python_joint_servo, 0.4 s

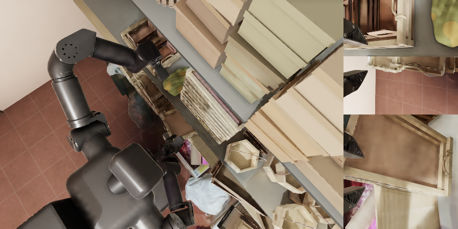R joints -13 -15 69 -89 -63 7 -59, 332 59 159, 58 11 -81, 0 -99 -14, 50. L joints 21 134 11 -120 24 43 -63, 409 463 538, 0 44 -90, -100 -1 0, 46. Camera 156 -89 1531, 18 22 -96, 78 -63 0
right.servo_j([-0.223, -0.257, 1.196, -1.554, -1.106, 0.127, -1.027])
right.gripper.move(0.050)
left.servo_j([0.371, 2.332, 0.186, -2.091, 0.426, 0.757, -1.108])
left.gripper.move(0.046)

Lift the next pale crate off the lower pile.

right.servo_j([-0.298, -0.219, 1.284, -1.484, -1.133, 0.107, -1.094])
right.gripper.move(0.051)
